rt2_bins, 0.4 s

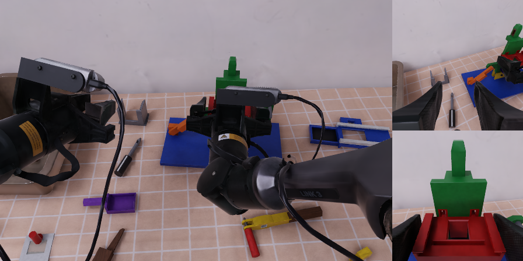R 468 -35 126, 97 -9 -25, -9 -100 -2, 84. L 384 176 211, 84 -36 -40, -39 -92 0, 39. Camera 14 18 543, 68 2 -73, -1 -100 -3

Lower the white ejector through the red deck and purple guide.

0 93 128 136 142 126 132 44 121 191 109 97 173 210 160
